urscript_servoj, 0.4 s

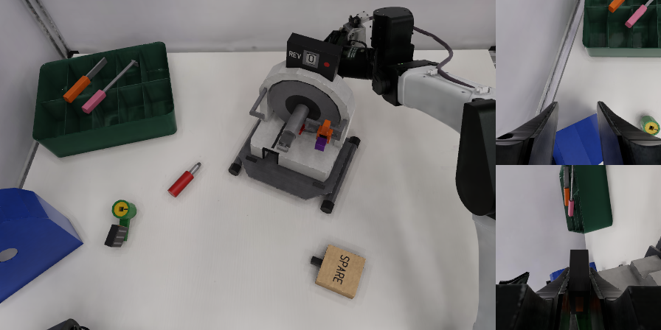R joints 12 135 100 10 -51 70, 529 -32 157, 39 88 -26, -10 -24 -97, 16. L joints 28 57 66 -40 5 11, 267 445 301, 80 32 -50, 31 -94 -11, 36. Camera -3 6 703, 50 7 -86, 4 -100 -5
servoj([0.2181, 2.3545, 1.7459, 0.1718, -0.8952, 1.2288]) # right
rq_move(207) # right
servoj([0.4951, 0.9954, 1.1578, -0.6947, 0.0892, 0.1990]) # left
rq_move(147) # left

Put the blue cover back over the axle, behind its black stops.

rq_move(245) # right
servoj([0.5961, 0.6692, 0.9662, -0.6864, -0.0111, 0.1303]) # left
